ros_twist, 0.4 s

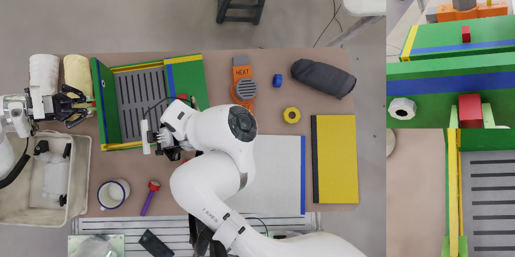R 457 99 149, -7 57 -82, 99 12 0, 7. L 568 296 146, 13 -93 -34, -99 -13 0, 20. Camera 451 -5 845, 6 1 -100, -2 -100 -1

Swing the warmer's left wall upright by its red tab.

right_twist: {linear: {x: 0.000, y: 0.002, z: 0.002}, angular: {x: -0.01, y: 0.01, z: 0.01}}
right_gripper: {position: 0.045}
left_twist: {linear: {x: 0.000, y: 0.000, z: 0.000}, angular: {x: 0.00, y: 0.00, z: -0.01}}
left_gripper: {position: 0.045}
